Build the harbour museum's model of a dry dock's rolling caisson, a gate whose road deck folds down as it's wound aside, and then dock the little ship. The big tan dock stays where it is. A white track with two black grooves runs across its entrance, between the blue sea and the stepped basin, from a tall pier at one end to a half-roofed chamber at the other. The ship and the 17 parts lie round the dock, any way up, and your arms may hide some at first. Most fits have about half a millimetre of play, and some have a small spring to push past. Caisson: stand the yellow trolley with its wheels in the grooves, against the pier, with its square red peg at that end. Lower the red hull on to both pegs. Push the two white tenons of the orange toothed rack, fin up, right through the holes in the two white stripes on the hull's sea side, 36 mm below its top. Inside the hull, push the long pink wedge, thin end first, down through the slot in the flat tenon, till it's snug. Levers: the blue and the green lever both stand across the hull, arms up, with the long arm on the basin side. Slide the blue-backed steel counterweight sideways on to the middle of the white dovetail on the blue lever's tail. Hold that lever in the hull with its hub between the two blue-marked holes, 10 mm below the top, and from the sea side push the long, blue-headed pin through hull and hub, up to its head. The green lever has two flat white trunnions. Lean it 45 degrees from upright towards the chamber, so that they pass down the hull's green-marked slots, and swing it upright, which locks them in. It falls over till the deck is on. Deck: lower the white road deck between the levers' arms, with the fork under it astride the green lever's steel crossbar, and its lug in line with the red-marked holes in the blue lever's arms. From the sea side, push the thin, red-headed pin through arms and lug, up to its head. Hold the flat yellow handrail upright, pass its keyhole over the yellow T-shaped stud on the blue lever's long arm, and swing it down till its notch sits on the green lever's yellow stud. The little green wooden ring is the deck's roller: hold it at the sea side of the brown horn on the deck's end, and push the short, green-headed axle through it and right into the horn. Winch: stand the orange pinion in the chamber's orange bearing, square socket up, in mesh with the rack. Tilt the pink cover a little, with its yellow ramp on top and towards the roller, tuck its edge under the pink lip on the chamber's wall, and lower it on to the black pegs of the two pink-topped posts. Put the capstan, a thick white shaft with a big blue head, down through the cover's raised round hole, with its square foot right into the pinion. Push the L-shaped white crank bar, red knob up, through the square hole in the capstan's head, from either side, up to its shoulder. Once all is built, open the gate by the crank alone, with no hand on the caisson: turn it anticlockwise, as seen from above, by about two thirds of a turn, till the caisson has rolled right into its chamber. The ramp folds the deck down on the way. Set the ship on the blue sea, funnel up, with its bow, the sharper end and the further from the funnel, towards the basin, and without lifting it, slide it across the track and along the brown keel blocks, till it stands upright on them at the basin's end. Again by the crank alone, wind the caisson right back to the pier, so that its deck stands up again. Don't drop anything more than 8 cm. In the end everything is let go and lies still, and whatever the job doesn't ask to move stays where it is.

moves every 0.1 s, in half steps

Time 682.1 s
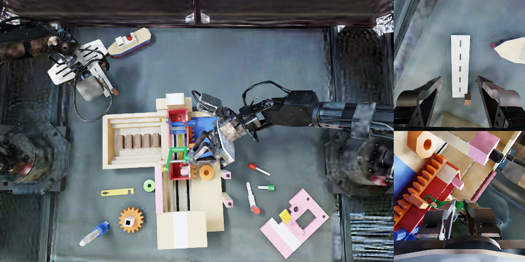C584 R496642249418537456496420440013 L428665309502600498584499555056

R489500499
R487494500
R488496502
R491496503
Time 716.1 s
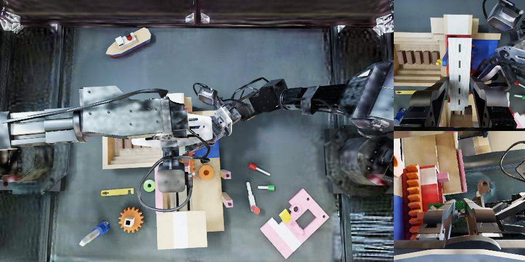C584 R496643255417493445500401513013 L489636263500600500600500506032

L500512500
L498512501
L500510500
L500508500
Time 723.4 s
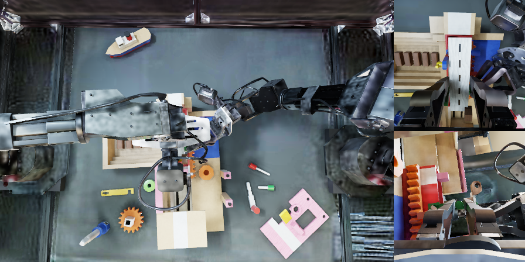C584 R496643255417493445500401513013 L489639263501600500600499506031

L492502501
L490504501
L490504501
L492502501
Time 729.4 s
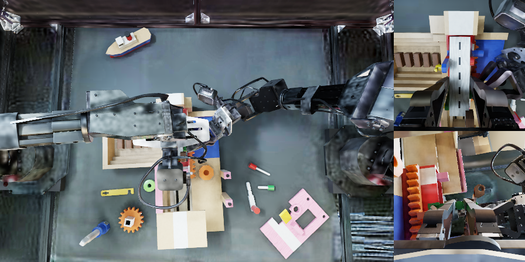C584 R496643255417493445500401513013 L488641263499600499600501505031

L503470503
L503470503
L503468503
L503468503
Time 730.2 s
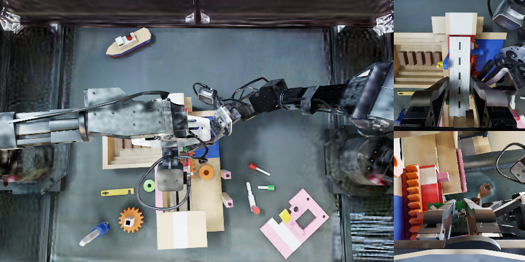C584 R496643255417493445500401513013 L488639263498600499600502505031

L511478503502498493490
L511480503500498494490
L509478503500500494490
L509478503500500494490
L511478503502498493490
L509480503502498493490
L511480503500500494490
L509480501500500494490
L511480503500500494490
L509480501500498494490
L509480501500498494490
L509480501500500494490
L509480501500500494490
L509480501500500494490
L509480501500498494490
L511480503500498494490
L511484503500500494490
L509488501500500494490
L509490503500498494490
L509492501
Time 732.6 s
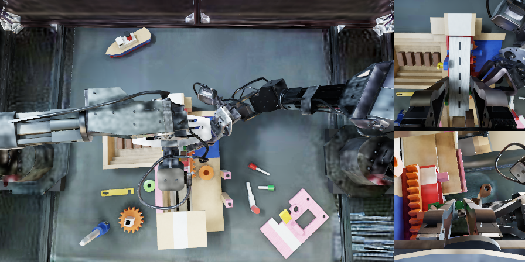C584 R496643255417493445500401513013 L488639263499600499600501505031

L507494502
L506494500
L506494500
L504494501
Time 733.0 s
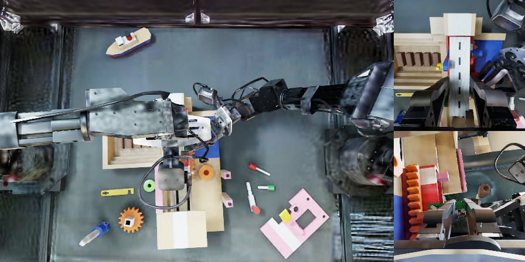C584 R496643255417493445500401513013 L488640263499600499600501505031

L506494500
L504494501
L504494501
L506494500
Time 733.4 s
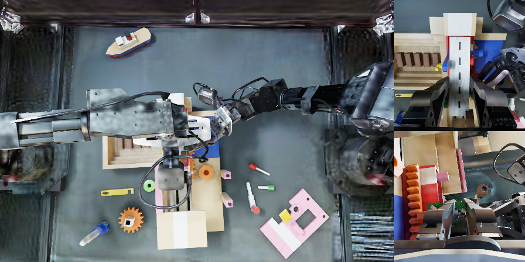C584 R496643255417493445500401513013 L488640263499600499600501505031

L507492502
L506492500
L506490500
L507490502
L506490500
L506488500
L506490500
L505490503
L505490503
L506490500
L505490503
L505490503
L505490503
L505490503
L505490503
L505490503
L504490501
L502488499
L500486500
L497484499
L496482499
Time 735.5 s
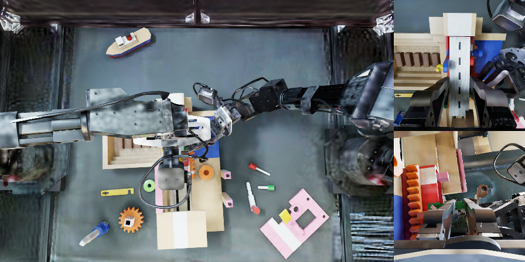C584 R496643255417493445500401513013 L488640263499600499600501506031

L497480499
L497480499
L497476499
L500474500
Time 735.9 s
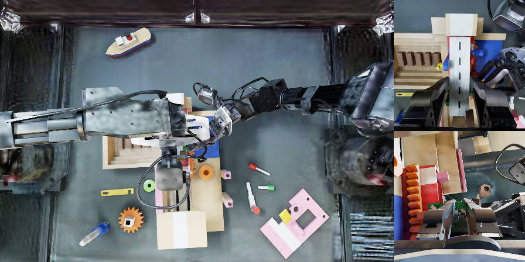C584 R496643255417493445500401513013 L488639263499600499600501506031

L502472499
L502472499
L502476499
L502480499
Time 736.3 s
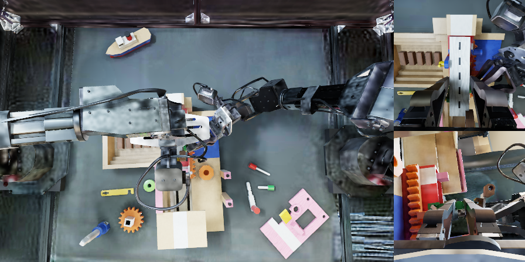C584 R496643255417493445500401513013 L488637263499600499600501506031

L504482499
L502482499
L502484499
L502484499
L502484499
L502486499
L502486499
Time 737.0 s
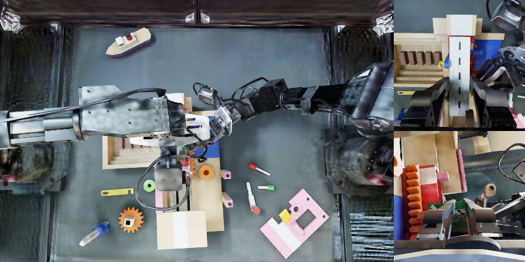C584 R496643255417493445500401513013 L488637263499600499600501506031

L502486499
L502488499
L502492499
hold
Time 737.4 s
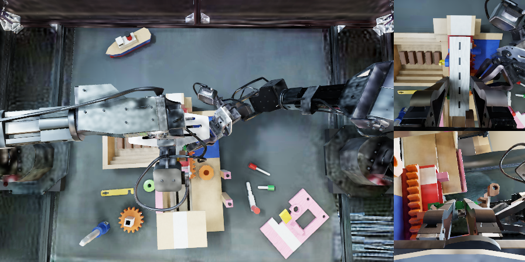C584 R496643255417493445500401513013 L488635263500600499600500506031

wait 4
L503502501
L506504500
L506506500
L506510500
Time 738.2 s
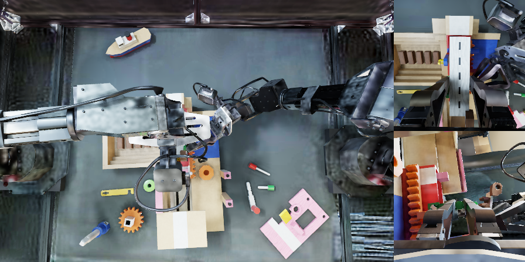C584 R496643255417493445500401513013 L489634263501600499600499506031

L504512501
L504512501
L502512499
L500514500
L500514500
L502514499
L500514500
L500514500
L500514500
L500514500
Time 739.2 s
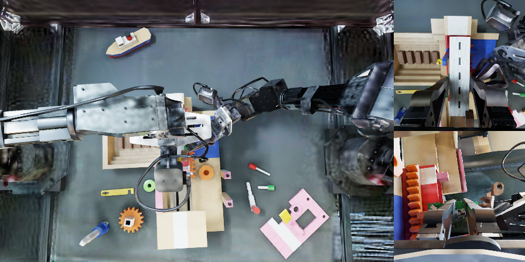C584 R496643255417493445500401513013 L489634263502600499600498506031

L500514500
L500510500
L499506498
L500504500
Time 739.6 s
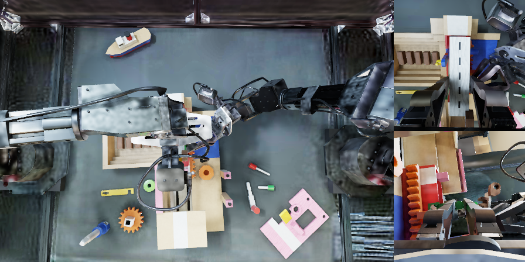C584 R496643255417493445500401513013 L489635263501600499600499506031

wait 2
L500506500
L500508500
L500510500
L497512499
L496512499
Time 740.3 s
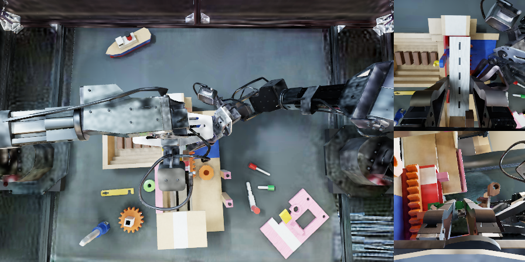C584 R496643255417493445500401513013 L490636263502600499600498506031

L494514500
L493516498
L493516498
L493512498
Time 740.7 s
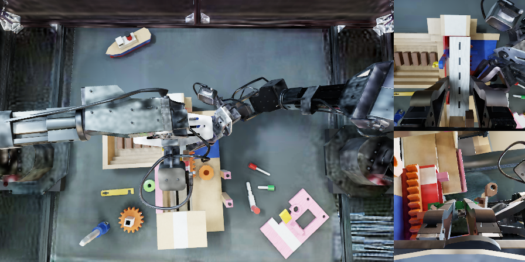C584 R496643255417493445500401513013 L490637263502600499600498506031

L493510498
L493510498
L493510498
L493510498
L493510498
L493510498
L493510498
L493508498
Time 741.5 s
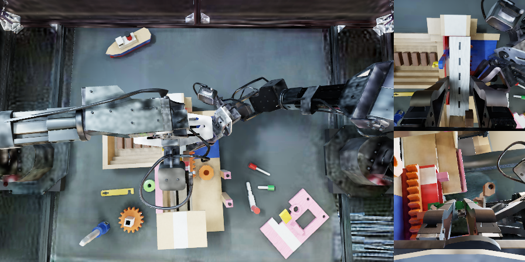C584 R496643255417493445500401513013 L490637263502600499600498506031

L496506499
L496504499
L496504499
L496504499
L496504499
L496504499
L496504499
L496504499
L497504499
hold
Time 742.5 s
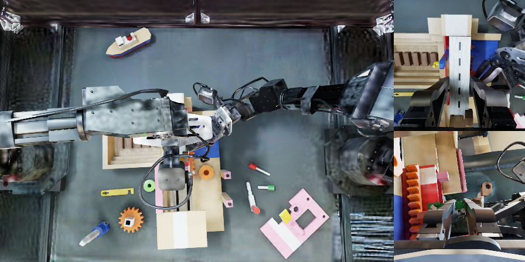C584 R496643255417493445500401513013 L490638263501600499600499506031

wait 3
L500502500
L500502500
L500506500
L500504500
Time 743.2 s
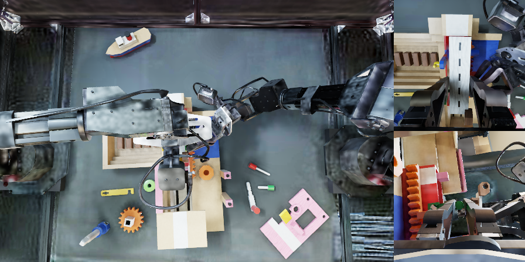C584 R496643255417493445500401513013 L489638263501600499600499506031

L502506499
L502506499
L502504499
hold
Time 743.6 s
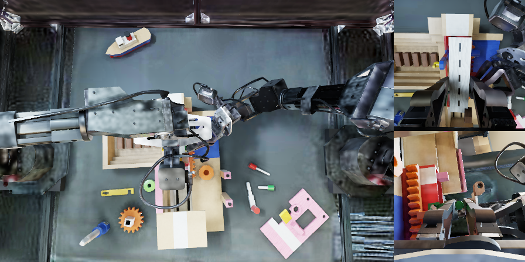C584 R496643255417493445500401513013 L489639263501600499600499506031

hold
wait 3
L500500500502500499490
L498500501504500501490
L498496501506500500490
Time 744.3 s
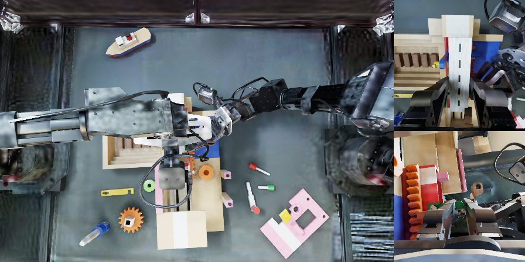C584 R496643255417493445500401513013 L489639263501600500600499506031

L498494501506500500490
L498494501
L496494499
L496494499
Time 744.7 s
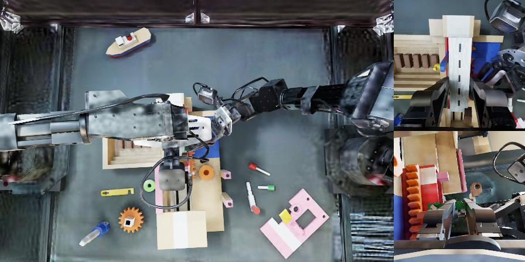C584 R496643255417493445500401513013 L489640263500600502600500506031

L494494500
L493492498
L491492499
L494494500
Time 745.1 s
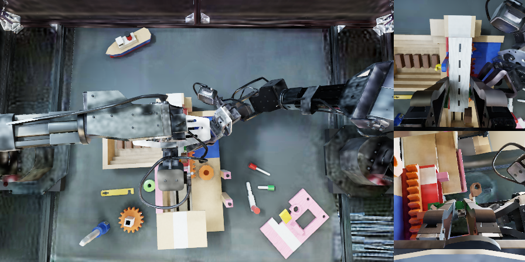C584 R496643255417493445500401513013 L488640263500600502600499506031

L496496499
L496496499
L496496499
L496498499
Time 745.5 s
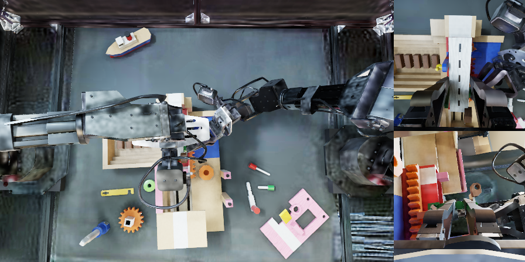C584 R496643255417493445500401513013 L488640263501600502600499506031

L496500499
L496500501
L496500501
L496502501
L496502501
L496504499
L497502499
L497504499
L497504499
L497504499
L497506499
L497506499
L497506499
L497506499
L497506499
L497506499
L497506499
L497506499
L497506499
L497506499
L497506499
L497506499
L497506499
L497506499
L497506499
L497506499
L496502499
L496500499
L496496499
L496492499
L493494498
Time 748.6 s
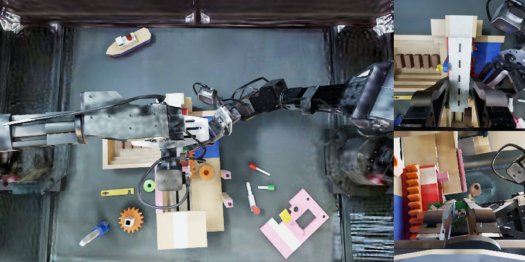C584 R496643255417493445500401513013 L488640263501600502600499506031

L496494499
L493494498
L493494498
L494494500
L494496500
L494496500
L493494498
L493494498
L494496500
L494496500
L494496500
L493496498
L493496498
L493496498
L494496500
L493496498
L493494498
L494494500
L493494498
L494494500
L494496500
L496498499
L496498499
L496500499
L496500499
L496502499
L496502499
L496504501
L496504499
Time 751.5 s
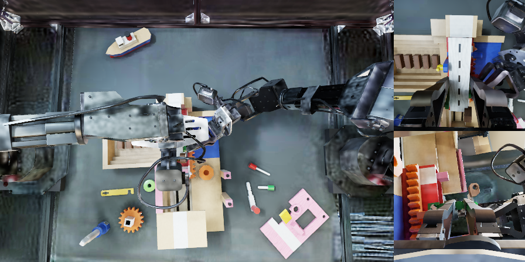C584 R496643255417493445500401513013 L488640263501600502600499506031

L496504499
L496504501
L496502499
L496502499
L497502499
L496502501
L496502499
L497502499
L497502499
L496502501
hold
L497502499
L497502499
L497502499
hold
L496502501
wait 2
L496504501
L496504501
L496506501
L496506499
L496508499498500501490
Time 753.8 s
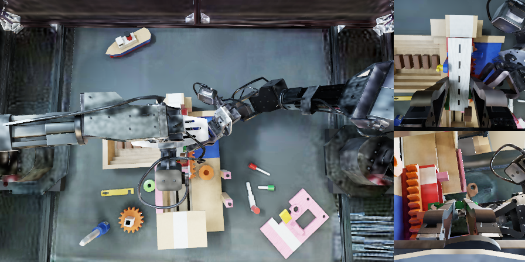C584 R496643255417493445500401513013 L488640263502600502600498506030

L496508499
L496508499
L497508497
L495508497
L497508499
L496508499
L497506499
L497508499
L497508497
L497506499
L495508497
L497508499
L497508499
L497506499
L497506499
L497508497
R499502498 L499506496
L499504496
R499502496 L499504496
R501502496 L500504494
R501502496 L500504494
R500502494 L498506494497500503490
R500502494 L498508494
R500502494 L498508494
R500502494 L498510494
R500502494 L498508494494500502490
R500502494 L501508496
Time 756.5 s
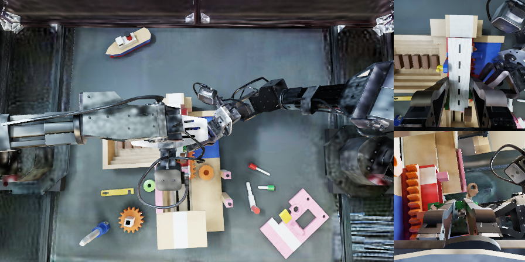C584 R496643255417493445500401513013 L488641263502600502600498506030

R500502494 L501510496
R500502494 L501510496
R500502494 L500510494
R500502494 L501508496
R500502494 L501508496
R500502494 L501508496
R500502494 L501508496
R500502494 L501508496
R500502494 L501508496
R500502494 L501508496
R500502494 L501508496
R500502494 L501508496
R500502494 L501508496
R500502494 L501508496
R500502494 L501508496
R500502494 L501508496
R500502494 L499504498
R500502494 L500500500500500500490
R500502494
R500502494
R500502494
R500502494
R500502494
R500502494
R500502494
R500502494
R500502494
R500502494
R500502494
R500502494
R500502494
R500502494
R500502494 L499500498499498503490
R500502494 L499500496
R500502494 L497500497
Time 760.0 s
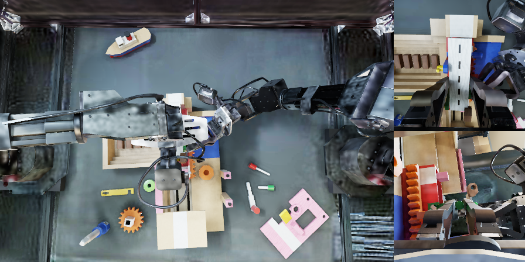C584 R496643255417493445500401513013 L488641263502600501600498507030

R500502494 L497500497499496503490
R500502494 L495500497
R500502494 L495500497499496503490
R500502494 L492502496499494503490
R500502494 L495502497499494503490
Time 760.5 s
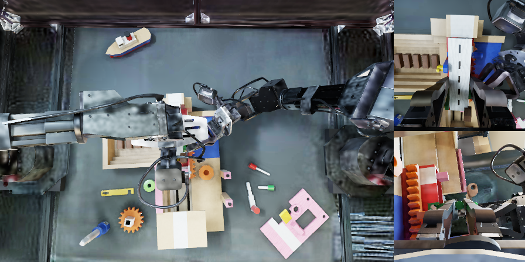C584 R496643255417493445500401513013 L488641263502600501600498507030

R500502494 L494502496
R500502494 L494504496
R500502494 L494504496
R500502494 L494506496
R500502494 L494506496
R500502494 L494508496
R500502494 L494508496
R500502494 L496508495
R500502494 L494508496
R501502496 L494508496
R500502494 L494508496
R500502494 L494508496
R500502494 L494508496
R500502494 L494508496
R500502494 L494508496
R500502494 L494508496
R500502494 L494508496
R500502494 L494508496
R500502494 L494508496
R500502494 L494508496
R500502494 L494508496
R500502494 L494508496
R500502494 L497506497499500503490
R500502494 L499504496
R500502494 L501506496
R500502494 L501506497499502503490
R500502494 L501504496
R501502496 L501506497
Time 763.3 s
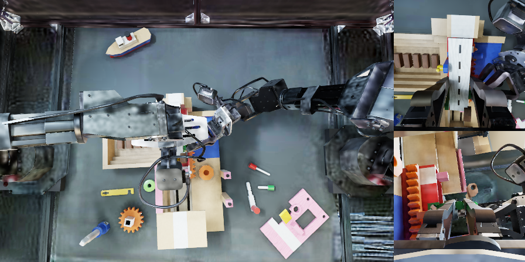C584 R496643255417493445500401513013 L488641264502600501600498508030

R501502496 L503506497
R500502494 L501506497
R500502494 L501506497
R500502494 L501508497
R500502494 L501506497
R500502494 L501506497
R501502496 L501508497
R500502494 L501506497
R500502494 L503506497
R501502496 L501506497
R500502494 L501506497
R501502496 L501506497
R500502494 L501506497
R500502494 L501506497
R500502494 L501508497
R500502494 L501506497
R501502496 L501506497
R501502496 L501506497
R500502494 L501506497
R501502496 L501500497496504501490
R501502496 L504494499496506499490
R501502496 L504494499496504499490
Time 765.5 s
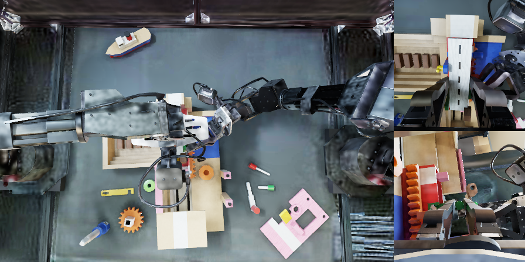C584 R496643255417493445500401513013 L488641263501600500600499507030

R501502496 L503492497494504500490
L504488499491502499490
R501502496 L503486497489502499490
R501502496 L503486497489502499490
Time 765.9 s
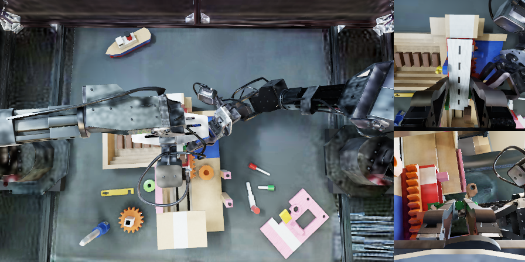C584 R496643255417493445500401513013 L488641263501600496600500506030

R501502496 L503486497493502498490
L503486497
R501502496 L503486497
L503488497
L503488497
L503488497
R501502496 L503488497
L504488499
L504488499
L504488499
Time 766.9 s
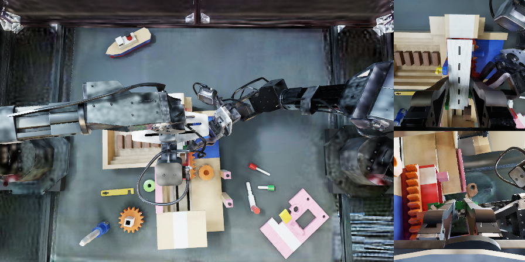C584 R496643255417493445500401513013 L488641263500600494600500506030

L504488499
L504488499
L503488497
R501502496 L504490499
L503492501
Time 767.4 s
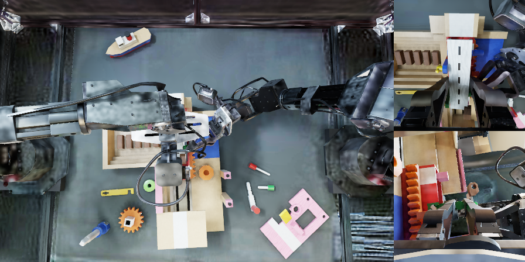C584 R496643255417493445500401513013 L488640263500600494600500506030

R501502496 L503492501
L502494499
L503494501
R501502496 L503494501
R501504497 L503494501
L503494501
L503494501
L503494501
R501502496 L503494501
R501502496 L503494501
L500496500
L500496500499498498490
L497498499
R501502496
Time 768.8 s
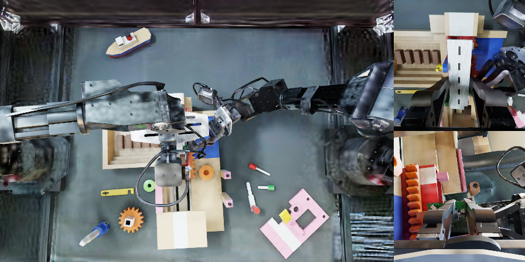C584 R496643255417493445500401513013 L488640263501600493600500506030

L498500501
L498504501498498501490
R501502496 L498504501
L498504501
L498506501
L499508503
L499508503
L499508503
L499510503
L499510503
L499512503
L499510503
L499510503
L499510503
L499510503
L499510503
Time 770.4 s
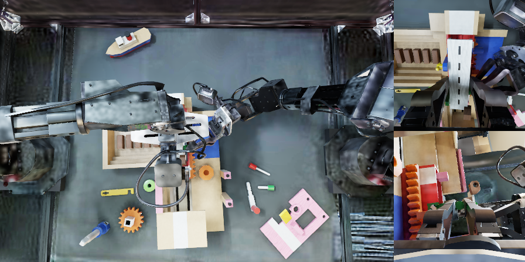C584 R496643255417493445500401513013 L488640262501600492600499506030

L499510503
R501502496 L498510501
L498508501
L496508501
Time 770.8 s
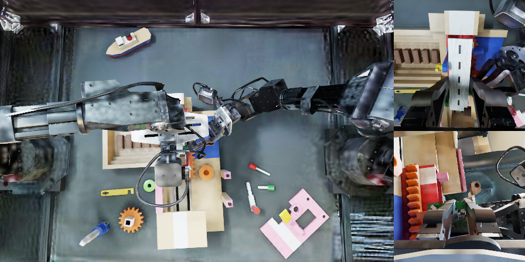C584 R496643255417493445500401513013 L488640262501600492600499506030

L496508501
L498506501
L498506501
L498506501
L498506501
L498506501
L498506501
L498506501
R501502496 L498504501
R501502491 L501500502501502502490
R501502491
R501502489
R501502491
R501502491
R500502494
R500502494
R500502494
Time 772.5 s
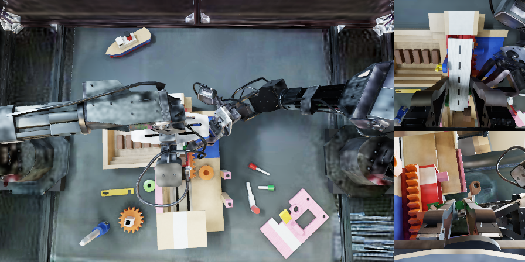C584 R496643255417493445500401513013 L488640262500600492600500506030

R501502496
R501502496
R501502496
R501502496
R501502496
R501502496
R501502496
R501502496
R501502496
R501502496
R501502496
R501504496
R501502496
R501502496
R501502496502500499490
R499500498504500501490 L500498500
R499502498508500499490
R501500496511500501490
R500500494509500501490
hold
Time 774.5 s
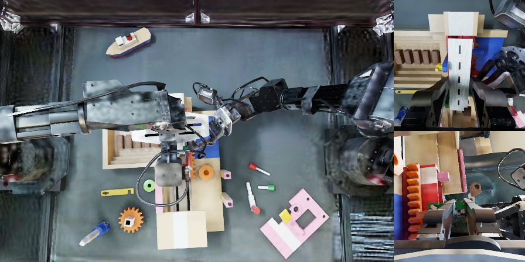C584 R496643255417494444500401510013 L488640263500600493600500505030

hold
R499500498
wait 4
L500500500
L502502499502500499490
hold
L501504502504502499490
L500506500504500501490
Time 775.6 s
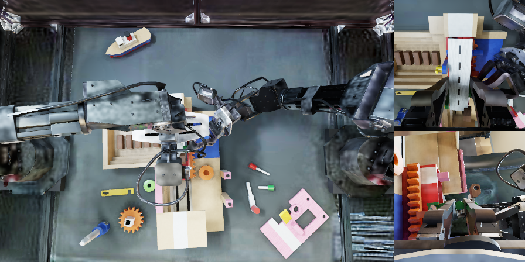C584 R496643255417494444500400510013 L488640263500600494600500505030

L499506498
L499508496504498501490
L499508496
L497508497
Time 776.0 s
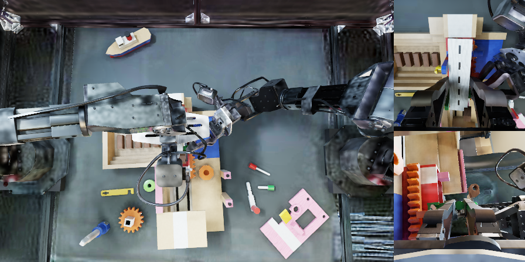C584 R496643255417494444500400510013 L488641263500600496600500505030

L499508496
L499508496502500499490
L499510496
L499508496
L499510496
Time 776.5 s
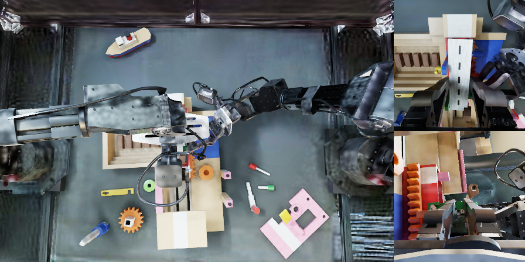C584 R496643255417494444500400510013 L488641263500600497600500505030

L499508496
L499508498
L499508496
L499508496
L499508496
L499508496
L499508496
L499508496
L499508496
L499508496
L499508496
L499508498
L499508496
L499504498
L501500502
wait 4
L500498500499500503490
L500496500
L500494500497500505490
L501492502497498505490
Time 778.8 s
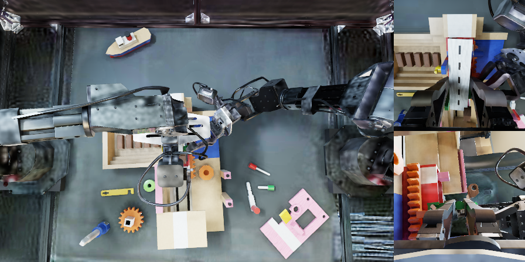C584 R496643255417494444500400510013 L488641263498600496600502504030

L500492500496498508490
L500492500495498510490
L500494500493498511490
L501494502493498511490
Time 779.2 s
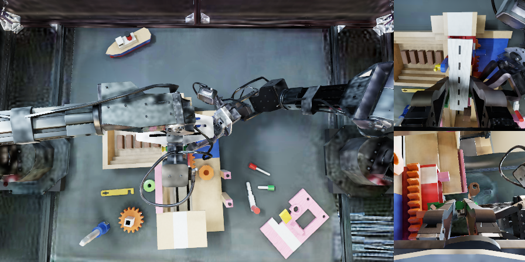C584 R496643255417494444500400510013 L488640263491599494599509504030

L501494504496498508490
L501496502
L501498504
L499498503
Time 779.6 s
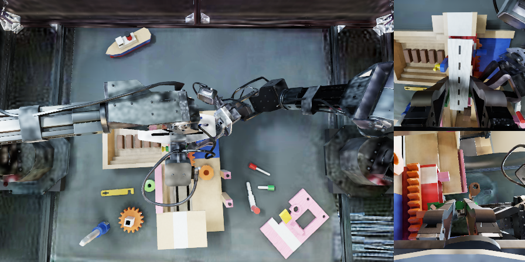C584 R496643255417494444500400510013 L488640263489599493599512505030

L499496503
L499498503
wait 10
L500500500
L498500501
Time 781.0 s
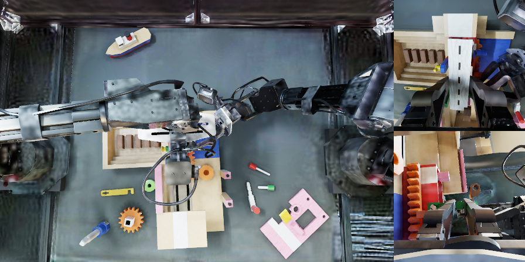C584 R496643255417494444500400510013 L488640263489599492599512505030

hold
L497502499
L497504499
L498504501
L497506499
L497508499
L497508497
